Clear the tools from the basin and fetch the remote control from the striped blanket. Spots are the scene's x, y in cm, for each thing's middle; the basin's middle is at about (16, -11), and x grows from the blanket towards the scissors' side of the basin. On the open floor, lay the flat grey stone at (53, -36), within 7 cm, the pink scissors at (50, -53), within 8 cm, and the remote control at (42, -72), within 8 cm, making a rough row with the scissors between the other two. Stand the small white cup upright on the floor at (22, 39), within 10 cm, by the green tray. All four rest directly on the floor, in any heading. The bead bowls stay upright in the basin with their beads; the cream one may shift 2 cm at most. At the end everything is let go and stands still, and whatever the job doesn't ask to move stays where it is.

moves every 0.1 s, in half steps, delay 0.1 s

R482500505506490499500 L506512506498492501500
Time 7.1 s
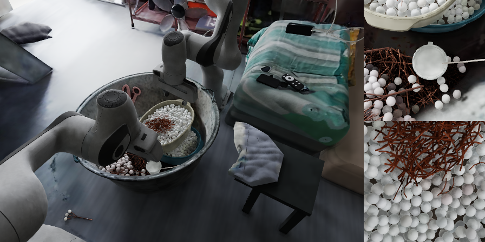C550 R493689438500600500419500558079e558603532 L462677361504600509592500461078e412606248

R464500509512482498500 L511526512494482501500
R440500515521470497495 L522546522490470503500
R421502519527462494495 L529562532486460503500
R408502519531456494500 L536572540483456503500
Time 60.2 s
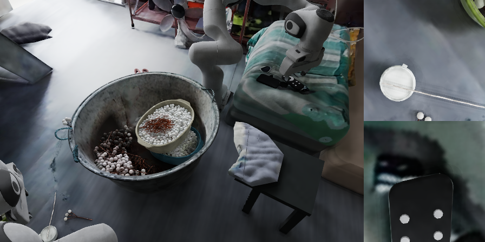C550 R627686469496600499409496459078e557626565 L366714333504600497451504587077e429601256

R507532496502498492500
R507530496502498492500
R507530496502498492500
R507524496502498492500
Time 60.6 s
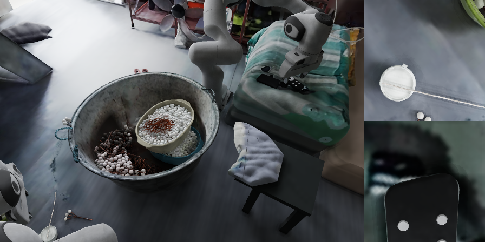C550 R627689469496600499409496459078e557626565 L366714333504600497451504587077e429601256

R506524494501496490500
R506526494501496490500
R507528496502498492500
R505524497502498492500
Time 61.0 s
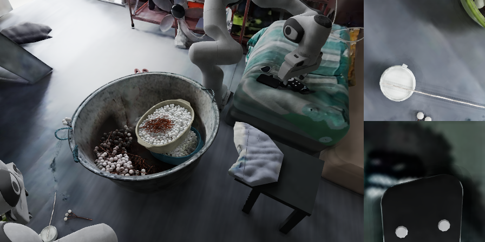C550 R627691469496600499409496459078e558626565 L366714333504600497451504587077e429601256

R507518496502498492500
R507514496502498492500
R507512496502498492500
R507512496502498492494
R507512496502498492494
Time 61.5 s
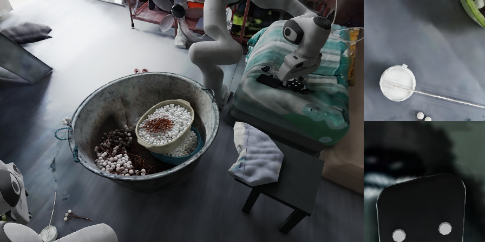C550 R627692469496600499409496459075e558625565 L366714333504600497451504587077e429601256

R506510499502498492489
R503508501502498495489
R502504503501498497489
R500502504500498500489
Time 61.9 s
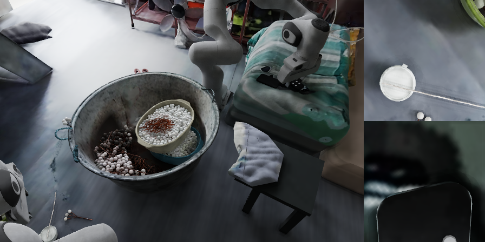C550 R628694468500600500409500458054e558624564 L366714333504600497451504587077e429601256

R501500506500500500489
R497500504500500500489
R497500502500500500489
R498498501500500500494
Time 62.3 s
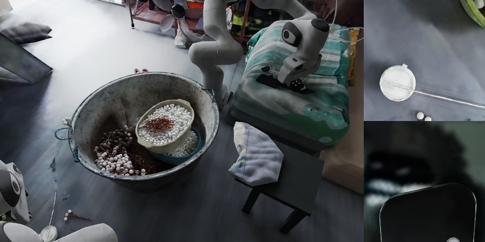C550 R628694468500600500409500458044e557624563 L366714333504600497451504587077e429601256

R498498501500500500494
R498498501500502500494
R498498501500502500504
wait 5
R494464494
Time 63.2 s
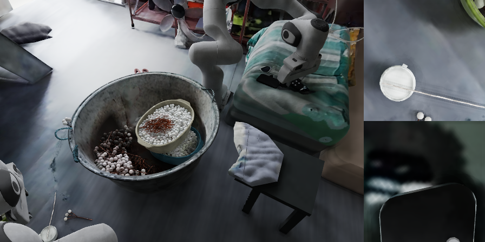C550 R628694468500600500409500458043e557624563 L366714333504600497451504587077e429601256

R490430490
R477408479
R470398471
R462400464
